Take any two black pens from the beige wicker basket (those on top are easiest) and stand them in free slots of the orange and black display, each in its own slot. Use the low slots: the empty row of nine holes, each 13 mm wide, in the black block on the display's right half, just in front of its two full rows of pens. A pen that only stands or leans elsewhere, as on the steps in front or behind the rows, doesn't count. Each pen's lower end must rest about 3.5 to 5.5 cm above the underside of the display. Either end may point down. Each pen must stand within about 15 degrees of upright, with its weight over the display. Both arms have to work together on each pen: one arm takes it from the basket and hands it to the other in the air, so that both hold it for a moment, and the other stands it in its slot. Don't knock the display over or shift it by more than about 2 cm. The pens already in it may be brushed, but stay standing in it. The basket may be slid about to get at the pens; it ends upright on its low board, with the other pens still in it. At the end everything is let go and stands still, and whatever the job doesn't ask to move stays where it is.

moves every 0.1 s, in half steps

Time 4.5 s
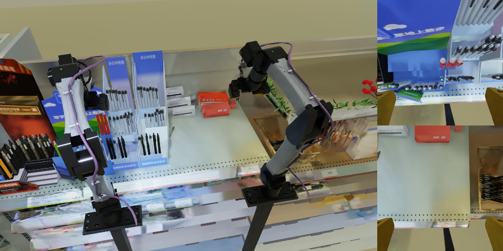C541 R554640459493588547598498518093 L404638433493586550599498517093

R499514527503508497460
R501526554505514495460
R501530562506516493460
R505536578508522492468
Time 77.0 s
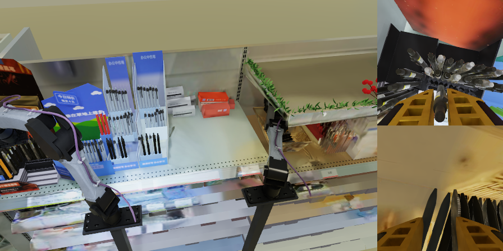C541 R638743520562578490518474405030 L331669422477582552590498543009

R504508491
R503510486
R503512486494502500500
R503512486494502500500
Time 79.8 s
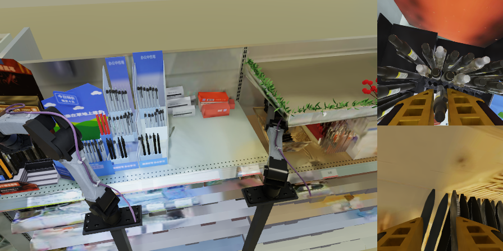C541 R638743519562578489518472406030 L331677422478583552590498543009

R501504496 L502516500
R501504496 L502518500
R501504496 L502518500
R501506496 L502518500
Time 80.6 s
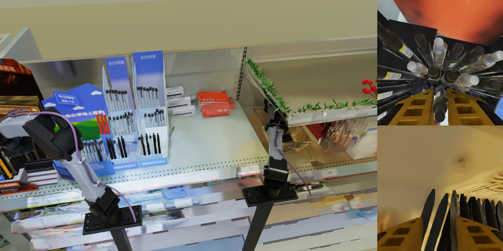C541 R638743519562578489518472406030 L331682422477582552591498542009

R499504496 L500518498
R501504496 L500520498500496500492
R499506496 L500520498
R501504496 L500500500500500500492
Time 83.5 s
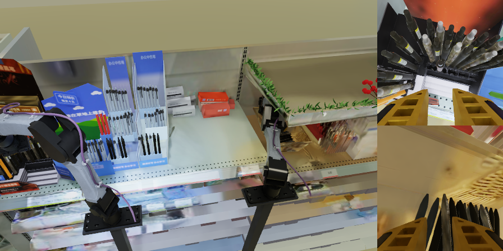C541 R638739518577562486514461409022 L335672414478583551590497544021

R489468493478488488500 L507472496503502505500
R489470495478486490500 L507472496503502505500
R490466498478484490500 L507472496503502505500
R491468502482486489500 L507472496503502505500
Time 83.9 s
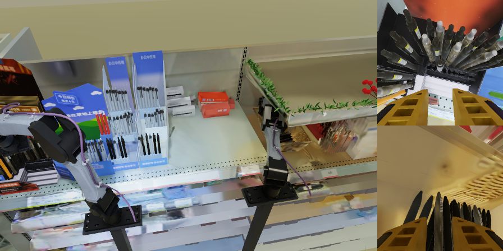C541 R638740516577561483518453414022 L335672414478583551590497544021

R491466504486490490500 L507472496503502505500
R493456513495492488500 L505474497503502505500
R492458515497492489500 L501482496
R490474506494492490500 L500494498
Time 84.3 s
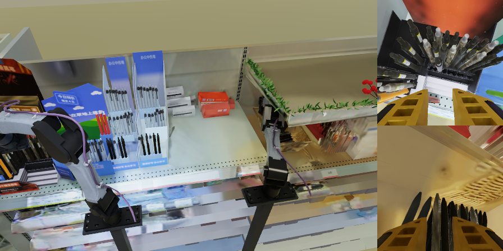C541 R638738516577561483519452415022 L335668414476582552590499543021

R491476504492494490500
R490472508497494489500 L500506498
R493460519503494488500 L500504500
R491468512499494489500 L500504500
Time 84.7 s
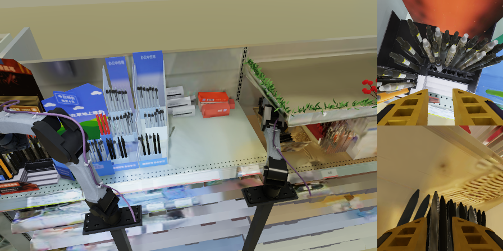C541 R638739515577561482519450416022 L336668414477582552590499543021

R491470512499494489500 L500504500
R491468512499494489500 L500504500
R491468512499494489500 L500504500
R491468512499494489500 L498504500
R491468512499494489500 L498504500
R491468512499494489500 L498504500
R493470513501494490500 L498504500
R495472511500496492500 L498504500
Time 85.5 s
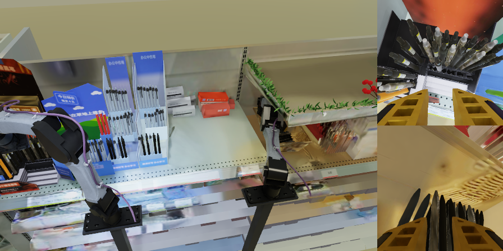C541 R637738516579558483520448417022 L336668414477582552590499543021

R500478508 L500504500
R502478507 L498504500
R504488501 L500504500
R501500496 L500504500
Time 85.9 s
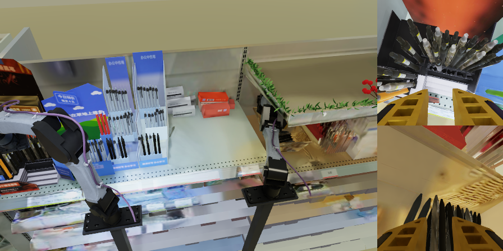C541 R637734518580557484519450416022 L336668414477582552590499543021

R501504494 L500504500
R501504496 L500504500
R501506496 L500504500
R501506496 L500504500
R502510507512504501500 L500504500
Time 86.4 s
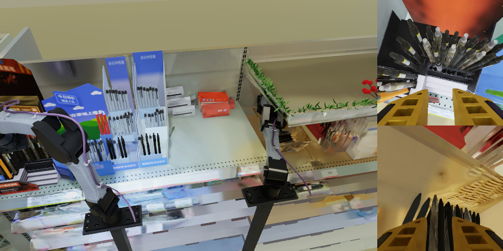C541 R637734517580557484519449416022 L336668414477582552590499543021

R504512516525510500500 L500504500
R509520513525512506500
R513512516528514511500
R514516510525514517500
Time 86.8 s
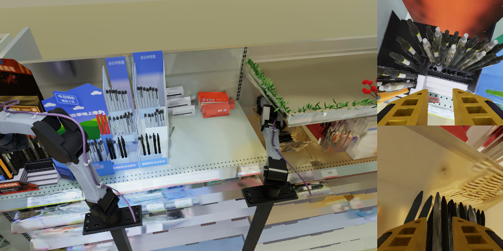C541 R636737517579559484518452414022 L336668414477582552590499543021

R513518507522512518500
R519518507522514520500
R519518505520512520500
R516512508520512518500
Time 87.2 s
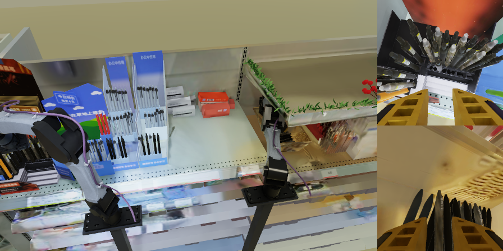C541 R638739516575564483518456412022 L336668414477582552590499543021

R511514507520512520500
R506510510519510515500
R505506512518508511500
R507502512516508508500
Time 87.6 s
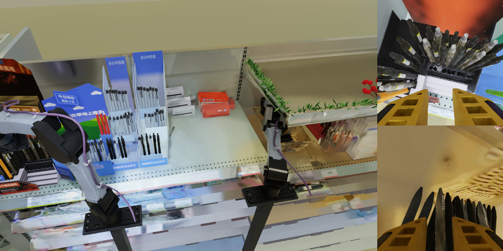C541 R638742515571568482518458411022 L336668414477582552590499543021

R507498512515508506500
R509492515517506506500
R509494513515506506500
R509500506513506505500
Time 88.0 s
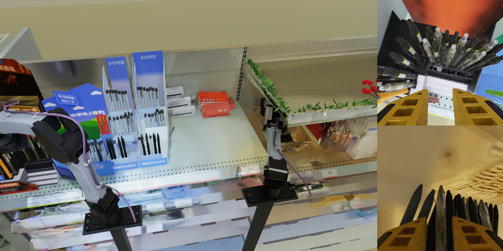C541 R637743515571568482518458411022 L336668414477582552590499543021

R511488515515506504500
R511486515515506504500
R510484517515506504500
R510484517515506504500
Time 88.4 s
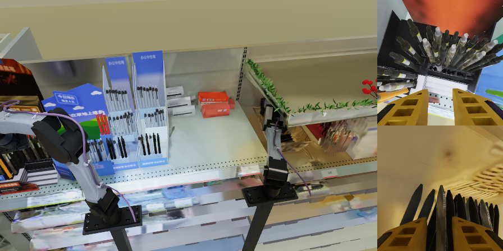C541 R638742516571568483518458411022 L336668414477582552590498543021

R511486515515506504500
R510492511513506505500
R508494508511506505500
R508494508511506505500
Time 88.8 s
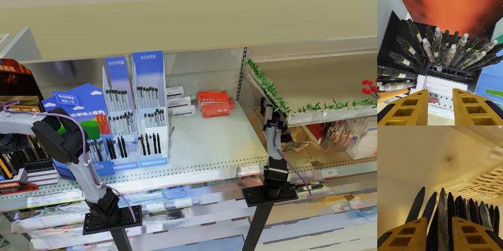C541 R638741516571568484518459410022 L336668414477582552590498543021

R508494508511506505500
R509496506511506505500
R507498504511506507500
R507498504511506505500
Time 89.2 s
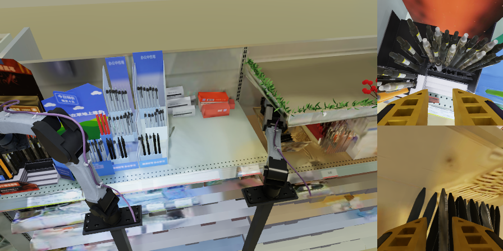C541 R638742516571569483518460410022 L336668414477582552590498543021

R507496506509506504500
R507488512514506503500
R509484515514506503500
R505498503507504504500
